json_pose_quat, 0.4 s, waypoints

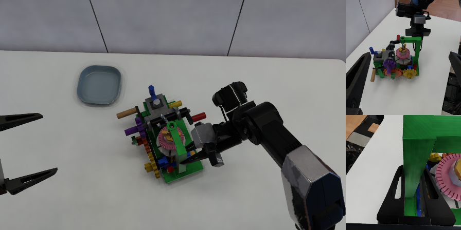R 262 -16 156, -34 82 -46, 93 37 -2, 18. L 213 224 401, 41 -88 -23, -91 -42 -1, 97. Camera 71 4 894, 38 1 -93, 3 -100 0
{"right": {"position": [0.262, -0.016, 0.156], "rotation": [0.433, -0.483, -0.706, -0.284], "gripper": 0.018}, "left": {"position": [0.213, 0.224, 0.401], "rotation": [0.333, 0.659, -0.426, 0.523], "gripper": 0.097}}

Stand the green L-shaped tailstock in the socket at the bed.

{"right": {"position": [0.259, -0.013, 0.150], "rotation": [0.439, -0.476, -0.705, -0.288], "gripper": 0.000}, "left": {"position": [0.213, 0.224, 0.400], "rotation": [0.335, 0.660, -0.422, 0.523]}}
